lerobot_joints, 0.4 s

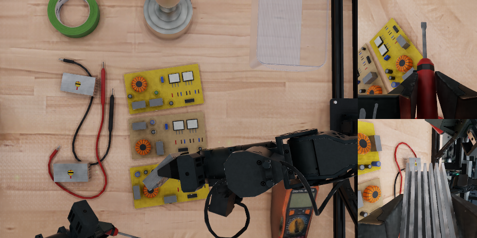R joints 11 90 48 13 0 -86, -85 -15 170, -17 86 -47, 0 48 88, 44. L joints -45 97 62 -24 -30 -2, -216 115 117, 6 -66 -75, -79 42 -44, 17. Camera -4 -11 704, 3 -4 -100, 1 -100 4
{"right_j1.pos": 10.8, "right_j2.pos": 89.6, "right_j3.pos": 48.3, "right_j4.pos": 13.2, "right_j5.pos": -0.3, "right_j6.pos": -85.9, "right_grip.pos": 55, "left_j1.pos": -44.6, "left_j2.pos": 97.4, "left_j3.pos": 61.8, "left_j4.pos": -23.8, "left_j5.pos": -30.4, "left_j6.pos": -1.7, "left_grip.pos": 21}

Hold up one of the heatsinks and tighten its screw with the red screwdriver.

{"right_j1.pos": 9.9, "right_j2.pos": 89.6, "right_j3.pos": 48.3, "right_j4.pos": 13.2, "right_j5.pos": -2.3, "right_j6.pos": -38.5, "right_grip.pos": 0, "left_j1.pos": -42.4, "left_j2.pos": 97.6, "left_j3.pos": 42.7, "left_j4.pos": 6.8, "left_j5.pos": -18.3, "left_j6.pos": -7.8, "left_grip.pos": 0}
